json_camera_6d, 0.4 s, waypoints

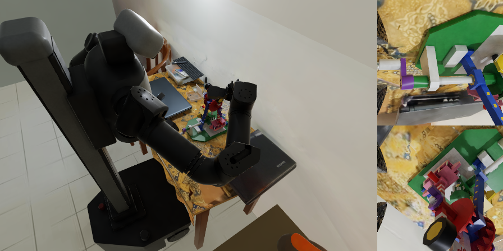R 217 -65 1062, 6 27 96, 19 -95 25, 37. L -66 32 1214, 80 59 6, 25 -25 -93, 49. Camera 959, 0 -67 -74
{"right": {"position": [0.217, -0.065, 1.062], "rotation": [-0.979, -0.167, 0.112, 0.191, -0.949, 0.252], "gripper": 0.037}, "left": {"position": [-0.066, 0.032, 1.214], "rotation": [0.539, -0.766, 0.350, 0.252, -0.250, -0.935], "gripper": 0.049}}

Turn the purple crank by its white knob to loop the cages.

{"right": {"position": [0.217, -0.065, 1.062], "rotation": [-0.980, -0.167, 0.111, 0.190, -0.948, 0.253], "gripper": 0.038}, "left": {"position": [-0.058, 0.038, 1.214], "rotation": [0.536, -0.769, 0.349, 0.247, -0.253, -0.936], "gripper": 0.041}}
